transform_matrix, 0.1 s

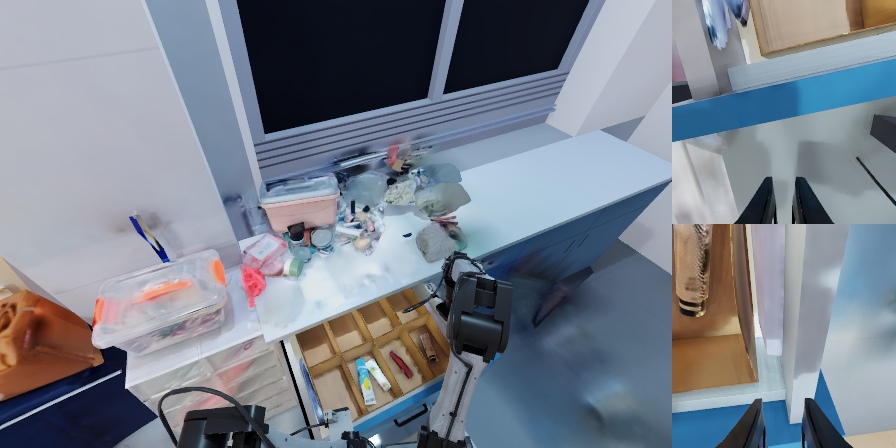R 320 -411 5, -19 -21 -96, 36 -92 13, 20. L 23 -34 2, 24 5 -97, 14 -99 -2, 11. Camera -83 -31 886, 70 -3 -71, -7 -100 -2
right matrix: 0.913 0.359 -0.193 0.320 0.318 -0.924 -0.213 -0.411 -0.255 0.133 -0.958 0.005; gripper: 0.020
left matrix: 0.961 0.138 0.239 0.023 0.129 -0.990 0.050 -0.034 0.243 -0.017 -0.970 0.002; gripper: 0.011

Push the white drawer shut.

right matrix: 0.909 0.359 -0.211 0.311 0.319 -0.926 -0.202 -0.404 -0.268 0.117 -0.956 0.030
left matrix: 0.961 0.138 0.238 0.023 0.130 -0.990 0.049 -0.034 0.242 -0.016 -0.970 0.002; gripper: 0.010
